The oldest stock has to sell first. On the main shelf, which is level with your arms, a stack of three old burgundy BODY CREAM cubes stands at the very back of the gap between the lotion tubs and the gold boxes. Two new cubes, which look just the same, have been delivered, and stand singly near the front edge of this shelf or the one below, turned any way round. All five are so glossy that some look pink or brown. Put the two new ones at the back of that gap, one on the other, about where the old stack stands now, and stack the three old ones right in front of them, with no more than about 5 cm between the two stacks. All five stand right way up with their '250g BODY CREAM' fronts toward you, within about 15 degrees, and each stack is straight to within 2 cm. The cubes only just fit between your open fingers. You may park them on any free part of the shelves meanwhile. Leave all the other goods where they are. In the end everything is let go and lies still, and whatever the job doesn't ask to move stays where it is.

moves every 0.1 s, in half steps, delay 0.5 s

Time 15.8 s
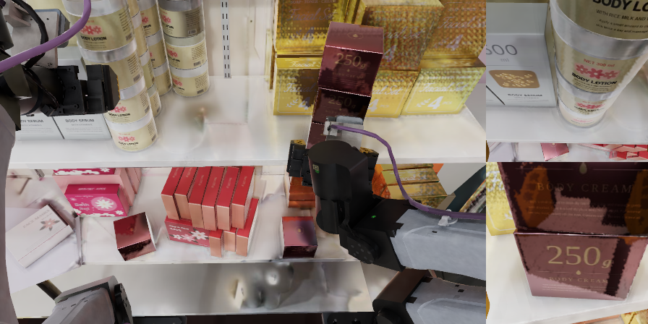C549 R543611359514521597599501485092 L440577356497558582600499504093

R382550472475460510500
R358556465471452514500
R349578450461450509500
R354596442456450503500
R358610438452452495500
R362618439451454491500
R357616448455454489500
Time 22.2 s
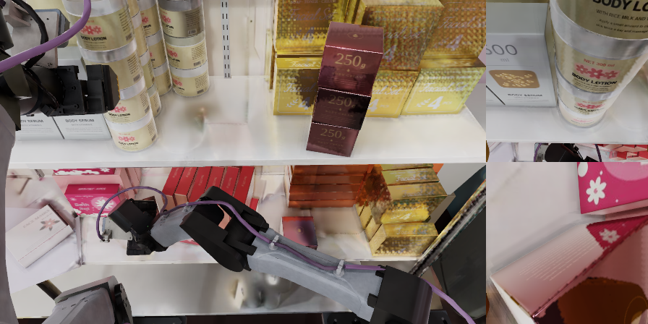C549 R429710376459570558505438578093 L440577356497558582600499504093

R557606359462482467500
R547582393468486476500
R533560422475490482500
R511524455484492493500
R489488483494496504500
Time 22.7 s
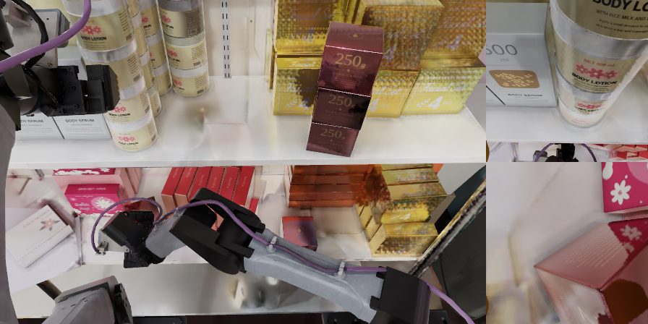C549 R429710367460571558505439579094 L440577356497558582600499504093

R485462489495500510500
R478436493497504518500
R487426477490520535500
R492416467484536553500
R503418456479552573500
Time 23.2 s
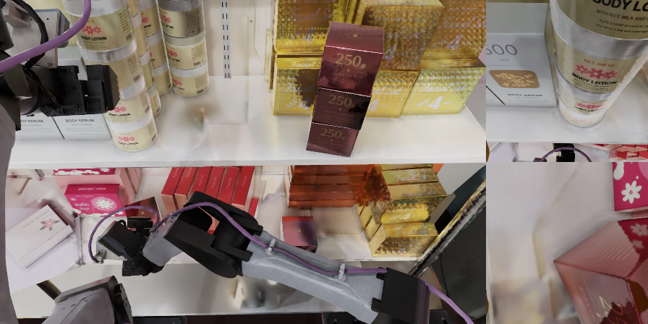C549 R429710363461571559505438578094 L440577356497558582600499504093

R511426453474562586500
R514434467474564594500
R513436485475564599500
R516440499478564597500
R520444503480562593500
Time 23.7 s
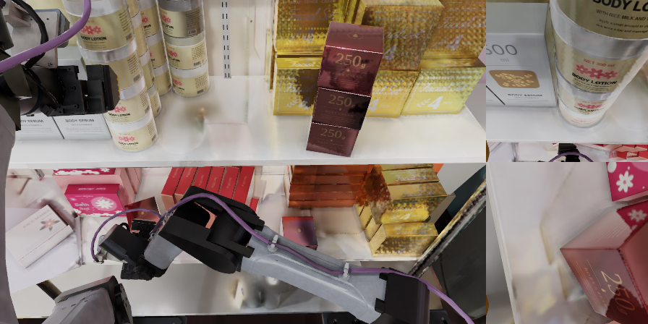C549 R432706358460570559519444580094 L440577356497558582600499504093

R518458499483550573500
R516474495488536553500
R498460500494520536500
R488448505498510524500
R490472505501504512500
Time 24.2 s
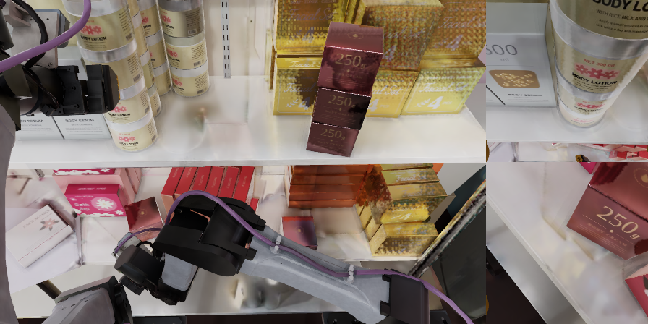C549 R441704350454560565567475570094 L440577356497558582600499504093

R492492503502502506500
R492494503
R492494503
R494496502
R496498502
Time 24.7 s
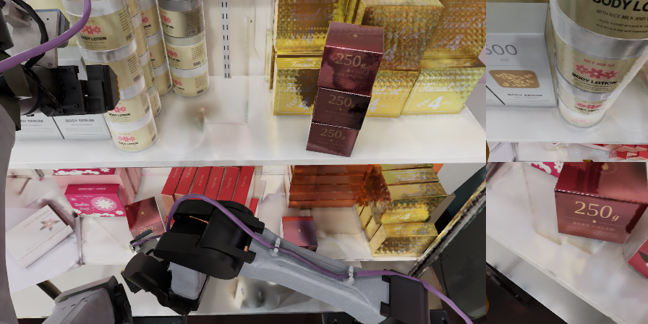C549 R443701349452552570582498558094 L440577356497558582600499504093

R496498502
R496498502
hold
hold
hold
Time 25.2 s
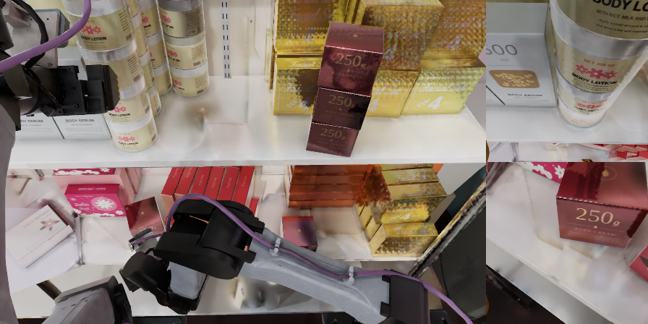C549 R442700349451551571582499557094 L440577356497558582600499504093

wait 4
R500514502499482480500
R498526506501466462500
R489534517506442436500
R484542529510424416500
R485548539510414404500
R491554538511406398500
R492558534507406400500
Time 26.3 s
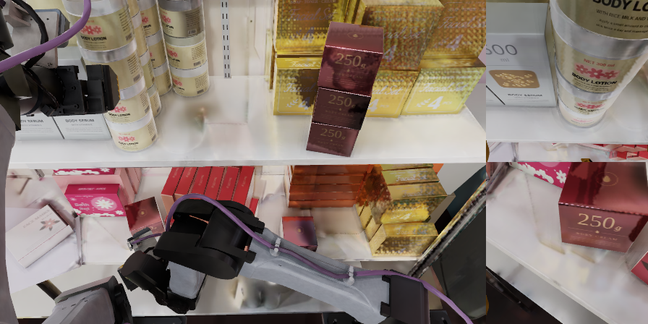C549 R441700350450550571581497559094 L440577356497558582600499504093

R498568530502408404500
R512578535493428423500
R527582542486448441500
R539586541481466459500
R544584537480476471500
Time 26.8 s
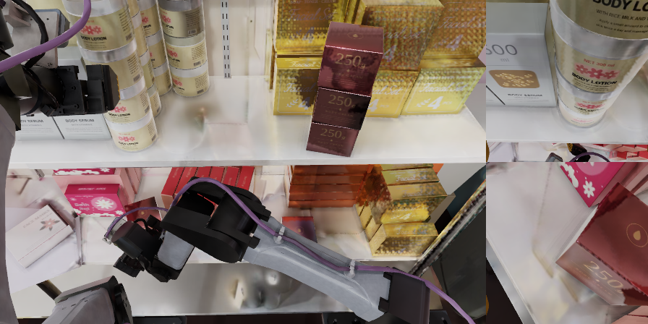C549 R432699360449562559547463580094 L440577356497558582600499504093

R539576515481482479500
R532566498483486483500
R550586467478488476500
R572608449470490470500
R610650407453488457500
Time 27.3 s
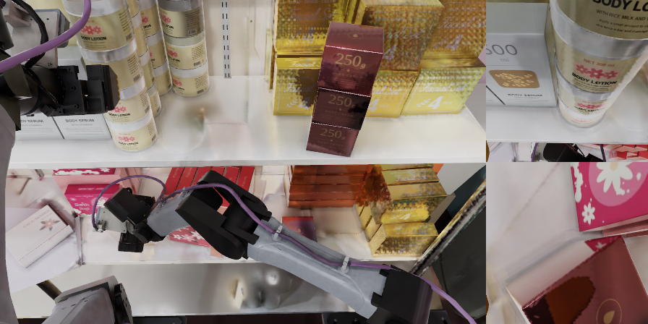C549 R426703376453573549510449585094 L440577356497558582600499504093

R651698364438488442500
R671720305422482433500
R693744244407476422500
R690736234407476422500
R681724221407474422500
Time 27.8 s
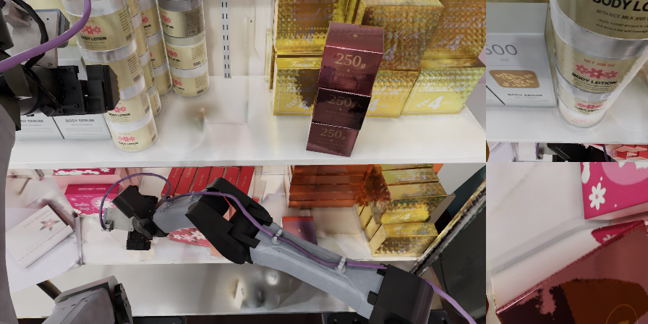C549 R428708378454576546505450587094 L440577356497558582600499504093

R681722217407474422500
R679720219409474422500
R681718223411474424500
R681716225413474424500
R682714229413474424500
R682714235413474426500
R659690284424478435500
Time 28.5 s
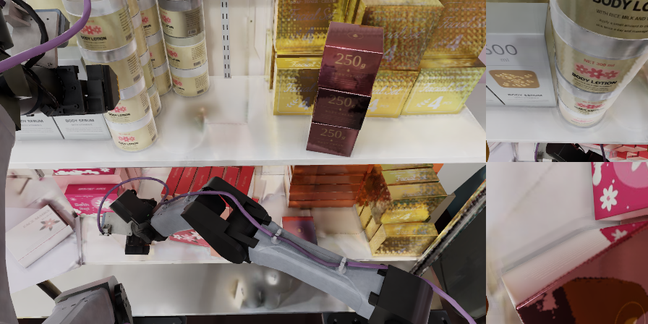C549 R428708373455577545504451587094 L440577356497558582600499504093

R636666327438482444500
R596616388456488461500
R554566441474494476500
R524520470485498489500
R496478500496500500500
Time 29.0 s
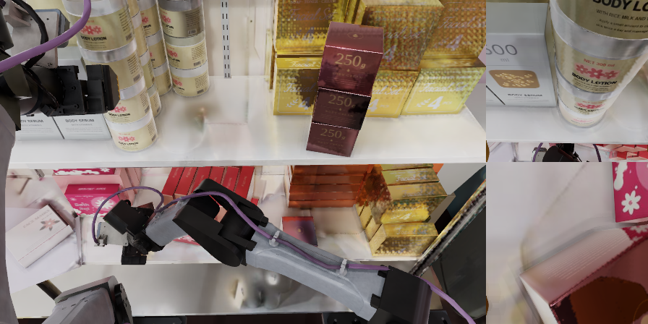C549 R427709367455577545504451587094 L440577356497558582600499504093

R492464501498500502500
R488452501498500502500
R490450501
R490446501
R498474496496498500500
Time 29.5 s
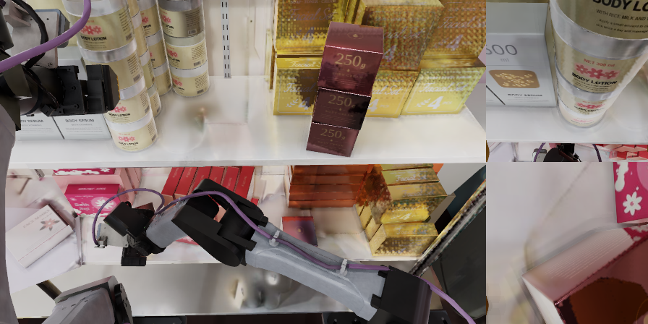C549 R427709367454576545504451587094 L440577356497558582600499504093

R505506492496498496500
R507510490496498496500
R507508490496498496500
R507508490496498496500
R507508490494498496500
R507508490494498496500
R507508490494498496500
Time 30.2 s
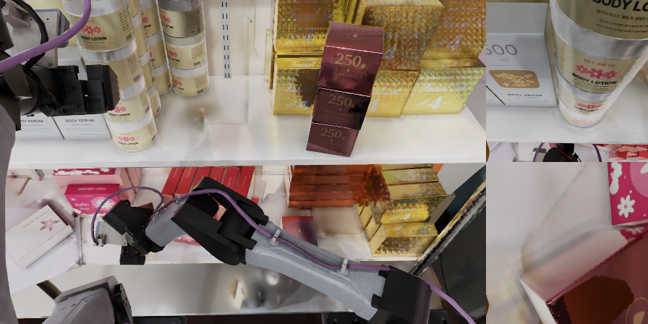C549 R427707367454576546505451587094 L440577356497558582600499504093

R507508492494498496500
R507508492494498496500
R507508492494498496500
R507508492496498496500
R507508490494498496500
R507508492496498496500
R507508492496498496500
R520518495489484485500
R534528498484470475500
R537526510482460471500
R538524527484458473500
R538534527487470481500
R537550512487482485500
R569600460474486472500
R599638424462488461500
R638674349439482446500
R684726270414474430500
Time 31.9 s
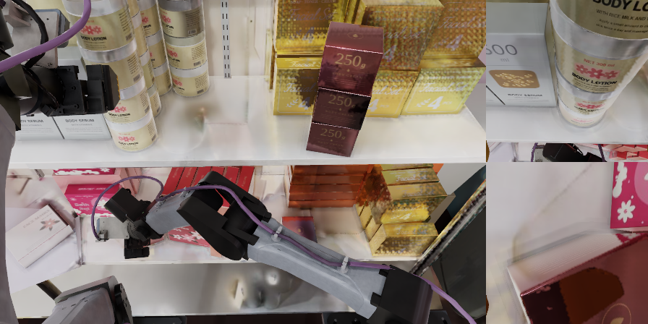C549 R428705371455580538490453588094 L440577356497558582600499504093

R721748188391466415500
R721746192391466417500
R718740198393466417500
R718740198393468417500
R718740198393468417500
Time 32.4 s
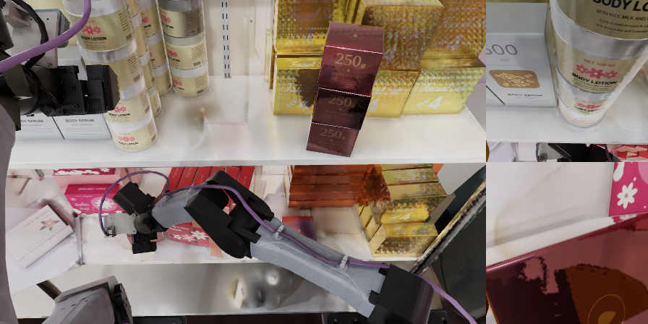C549 R430708374456582537487454588094 L440577356497558582600499504093

R718740198393468417500
R718738198393468417500
R718740198393468417500
R718740198393468417500
R718740198393468417500
R718738198393468417500
R718738198393468417500
R718740198393468417500
R718740198393468417500
R500500500500500500500
hold
R500506496
R500514496
R513522489494498494500
R517528485493498491500
R515522487494498494500
R508512495498500496500
R504504496500500498500
R504506496
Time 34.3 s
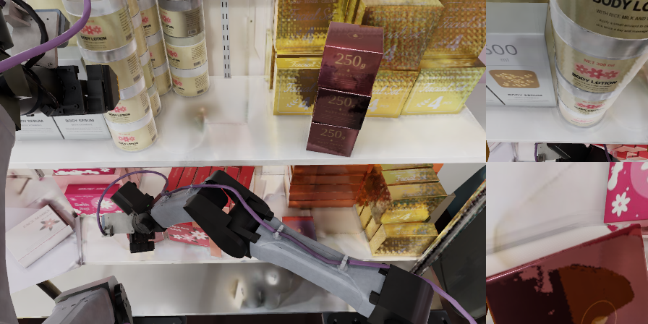C549 R429707374455581537487453587094 L440577356497558582600499504093

R504506496
R504506496
R504506494
R504506494
R504506494
R504506494
R504506494
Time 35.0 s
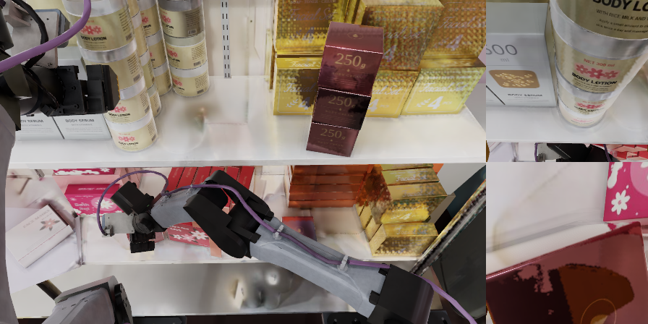C549 R429707374455581538487453587094 L440577356497558582600499504093

R504506494
R502504496
hold
R496496502
R496496502
R496496502
R496496502
R498496502
R498496502
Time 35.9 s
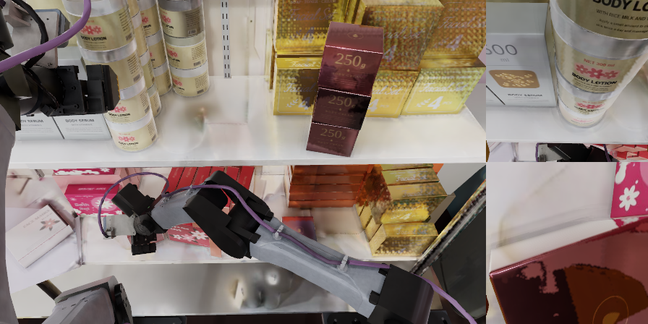C549 R430708373456582537486453587094 L440577356497558582600499504093

R496496502
R496496502
R502512500498500500500
R508530497496500498500
R538568476487500485500
R565604454478498474500
R613652401461496457500
R656700352444494440500
R671712303430488433500
R689722256417482424500
R682718235415478426500
R677716213411474424500
R676714209413474424500
R676710211413474424500
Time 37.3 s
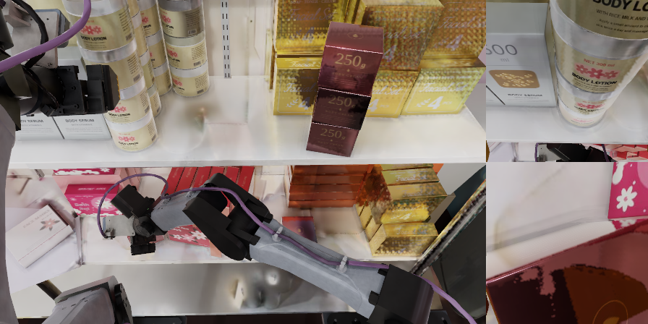C549 R430709374456581539487451586094 L440577356497558582600499504093

R675708215413474426500
R675706219415472426500
R674704227415472426500
R676704231415472426500
R653682280426476437500
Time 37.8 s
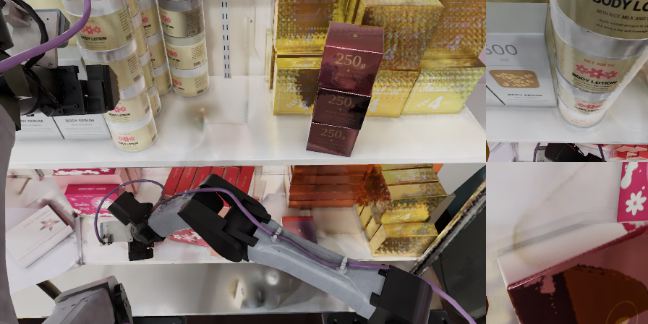C549 R429709369457581540488451586094 L440577356497558582600499504093

R632660324437480446500
R590612384456486463500
R546564437475492478500
R514518467486496493500
R482476495498498504500
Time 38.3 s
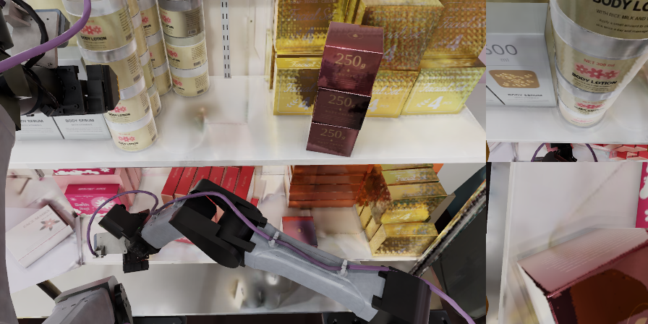C549 R427709361458581540488451586094 L440577356497558582600499504093

R476450496499504514500
R472424496501510522500
R489414485495534542500
R499402484494556560500
R509402487491574578500
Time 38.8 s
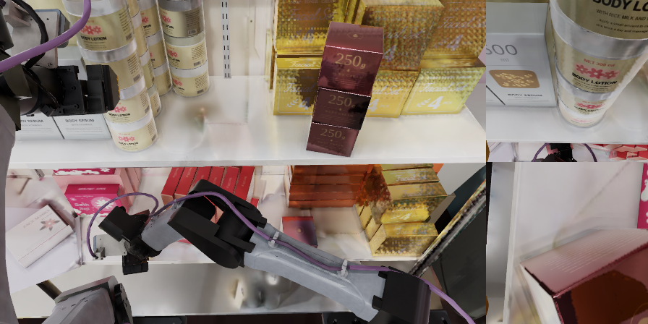C549 R427709361457581541488450586094 L440577356497558582600499504093

R511404491490586588500
R510424501490586594500
R512442507488586595500
R511454513490582596500
R519466511490580592500
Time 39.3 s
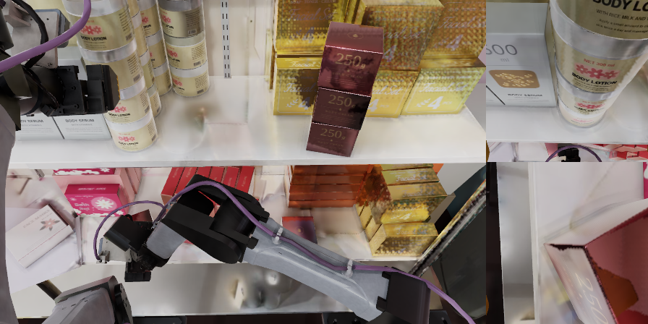C549 R434707354456579543506455589094 L440577356497558582600499504093

R517478509493564574500
R524496504494550554500
R526508502496530530500
R526512502497518512500
R505500510500508506500
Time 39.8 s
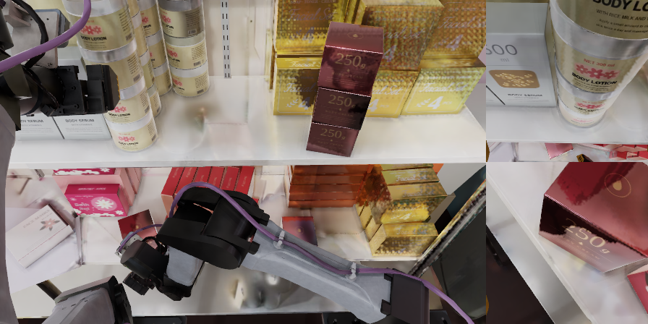C549 R441703349450562561563478574094 L440577356497558582600499504093

R489488517502504506500
R487488517502502504500
R487488517504502504500
R487488515502502504500
R487488515
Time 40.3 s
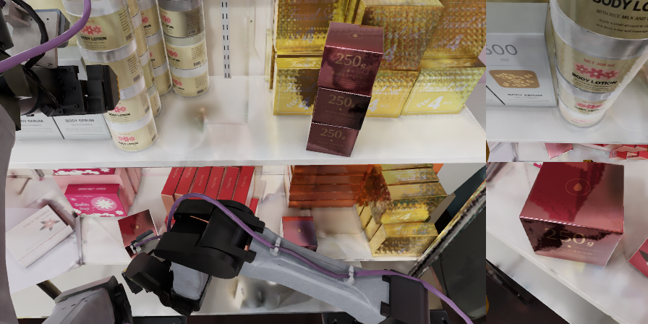C549 R444701349451552570581499558094 L440577356497558582600499504093

R489488515
R489490513
R489490513
R489490513
R489490513
R489490513
R489490511
R495496508
R502500506
R504502506
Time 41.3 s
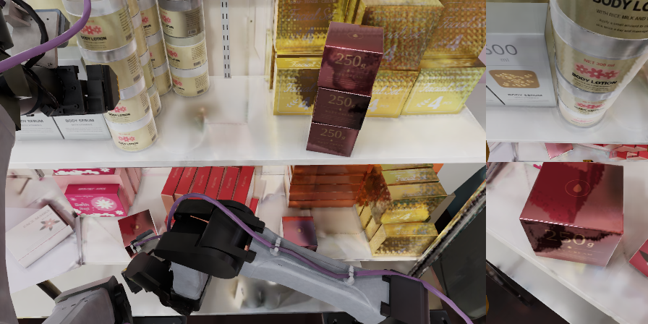C549 R443701349451552570581499558094 L440577356497558582600499504093

R504502506
R504502506
R504502506
R504502506
R504502506
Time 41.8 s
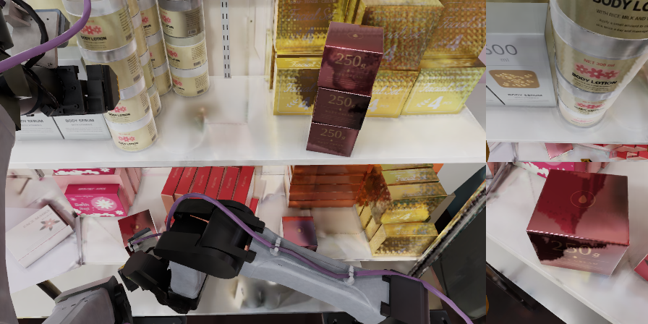C549 R441700349449550570581500558094 L440577356497558582600499504093

R504502504
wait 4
R499516510500496498500
R497528522500492498500
R496556532498490494500
R502582534495488488500
R500586530495486488500
R496578526495486488500
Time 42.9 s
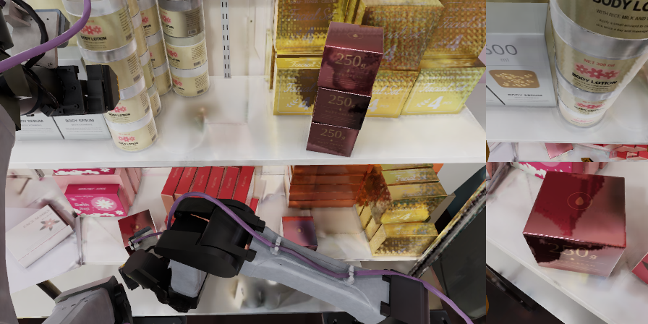C549 R441699350450550570582500558094 L440577356497558582600499504093

R491556519495486490500
R487540515495488492500
R484526499496492494500
R485522489498496494500
R487520483498500494500
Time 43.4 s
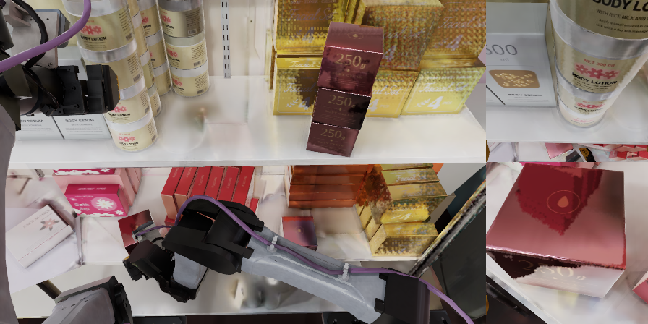C549 R440709360450551570581499559094 L440577356497558582600499504093

R485520479498502494500
R485518485500510494500
R485518487500518496500
R492518493500528496500
R496518496498534496500
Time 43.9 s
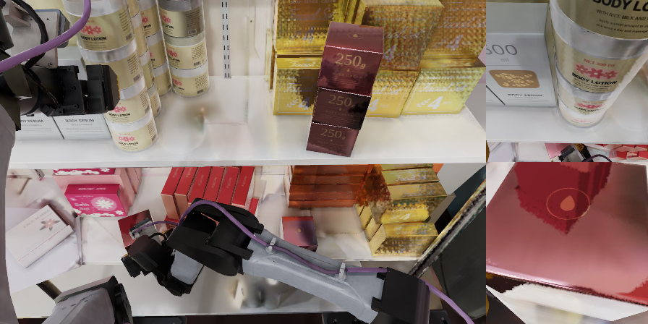C549 R436711363449552568580499560093 L440577356497558582600499504093

R496518498498534496500
R498518500498532496500
R500522506496518494500
R503528510495506492500
R506528506493500491500
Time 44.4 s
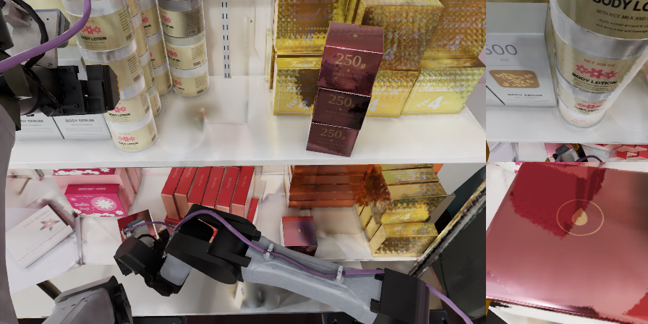C549 R432711364456551574585498553093 L440577356497558582600499504093

R506528502495498492500
R512530505493496491500
R518534505493496489500
R508520495496498498500
R493504484502502506500
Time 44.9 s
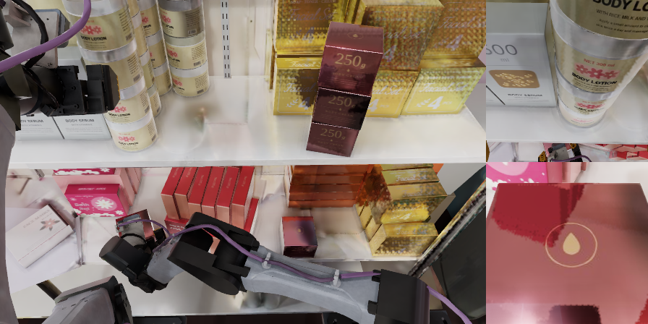C549 R430711368467551580592498540093 L440577356497558582600499504093

R493504482502502506500
R495504486
R497504488
R497504488
R497504488
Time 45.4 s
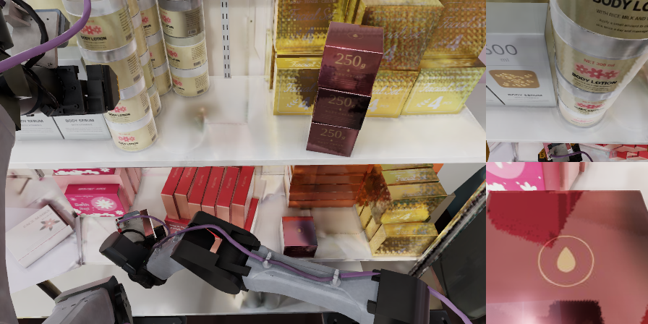C549 R429711370467552579592498539093 L440577356497558582600499504093

R497504488
R497504488
R497504488
R499504492
R500504496
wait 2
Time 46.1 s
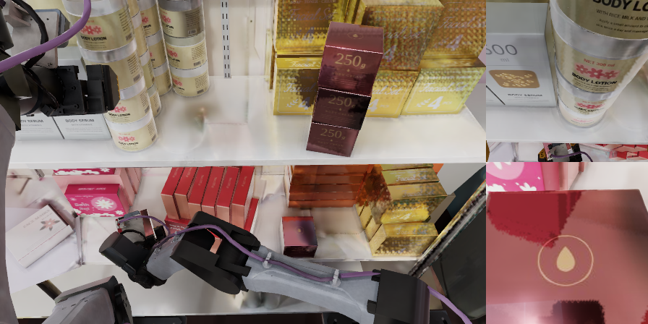C549 R429711370467552579592499539093 L440577356497558582600499504093

hold
R498500500500500500476
R500500500500500500476
R498500500500500500479
R498500500498500500479
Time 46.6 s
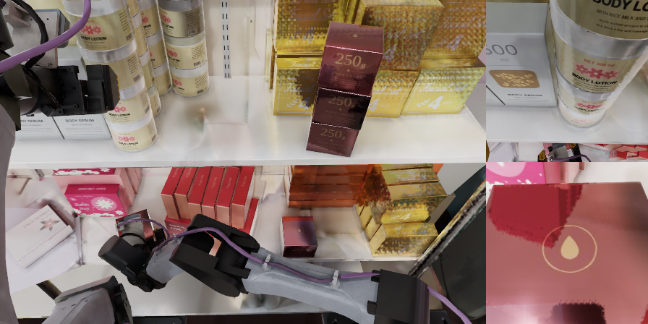C549 R429712369468551580592499538093 L440577356497558582600499504093

R498500500498498500479
hold
R482448499503500508490
R464394498507504518490
R462358467493498514490
R454322443479492509490
R467280424468488506490
R475254416457486507490
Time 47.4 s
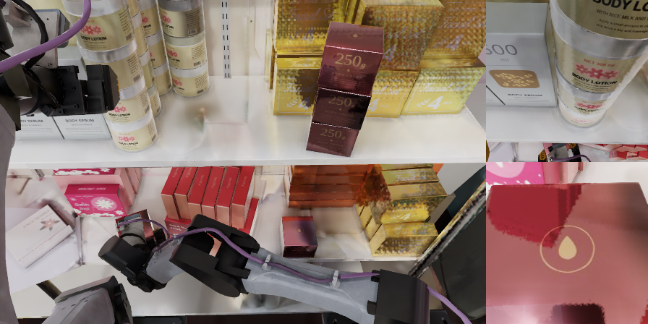C549 R429712369468550580593499538091 L440577356497558582600499504093

R504248412457490509490
R530264412457494509490
R558290410459498509490
R578312407461500507490
R586314415467502514490
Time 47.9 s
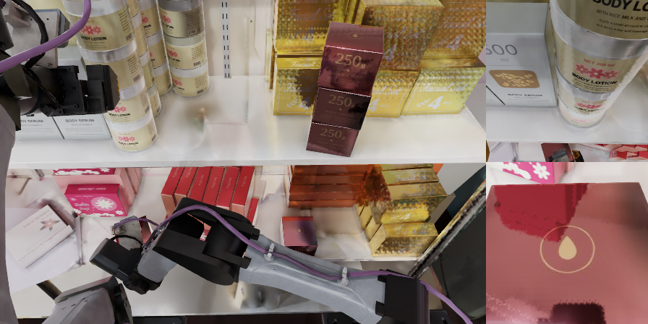C549 R433696355469565569591498542091 L440577356497558582600499504093

R583306423473504520490
R580290443482506529490
R579280459492508536490
R590276500512512537490
R604280535528518534490
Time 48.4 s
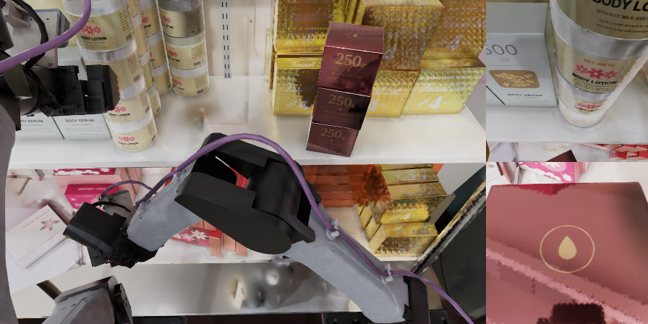C549 R441662340465576554590511543091 L440577356497558582600499504093

R609290575546526529490
R615298608559532524490
R633338639562542506490
R646368650561548492490
R650426650552550477490
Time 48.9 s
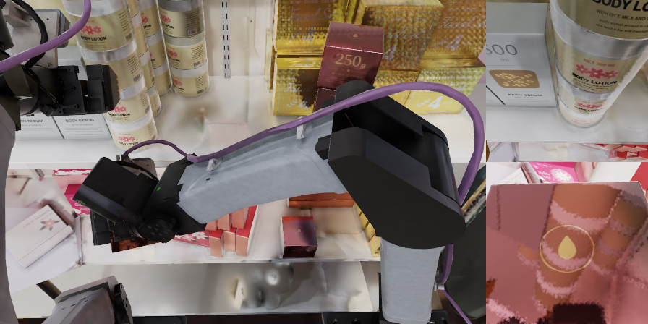C549 R457622331453571552587530538091 L440577356497558582600499504093

R651472644540550469490
R632488623530540470490
R609488605524532476490
R556466626523516489490
R518448654522502501490
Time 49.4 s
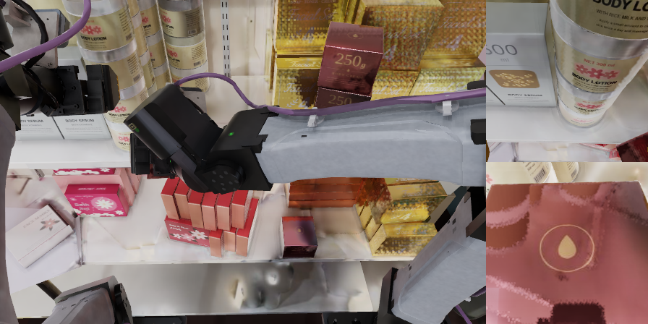C549 R476601351465553577594523526091 L440577356497558582600499504093

R498436686520496507490
R483418703521492513490
R480414687523490514490
R485424663519490511490
R486438617521490511490
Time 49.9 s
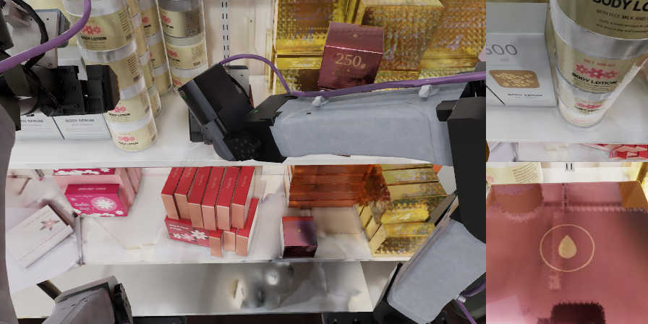C549 R498606375495550586600501505091 L440577356497558582600499504093

R486446587525492514490
R491490540513492509490
R495522516506492504490
R502528502498492500490
R507540492492492495490
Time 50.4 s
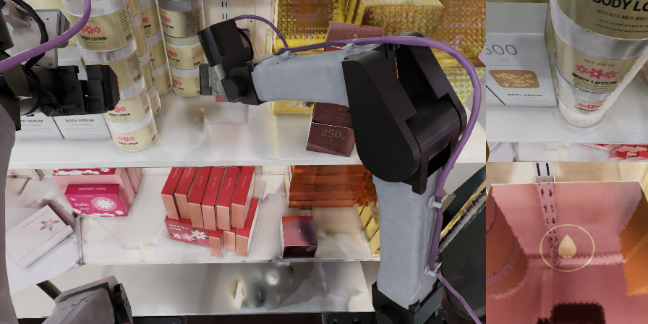C549 R499607411498549587600500502091 L440577356497558582600499504093

R509538491490492497514
R509538491490492497500
R509538491490492497500
R509532493490494497500
R508524495492494499500
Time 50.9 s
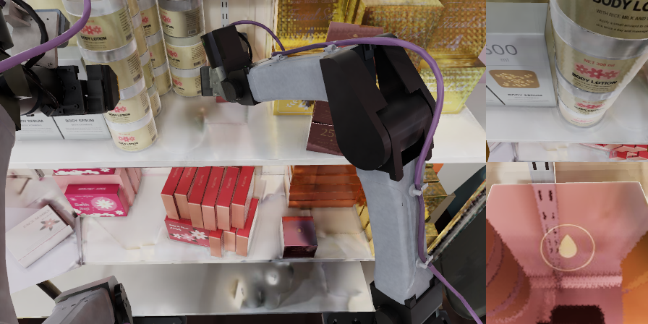C549 R498613416497549587600499503091 L440577356497558582600499504093

R508520495492494499500
R505478484496496502500
R502438474500496504500
R506420468500498504500
R512402465502502504500
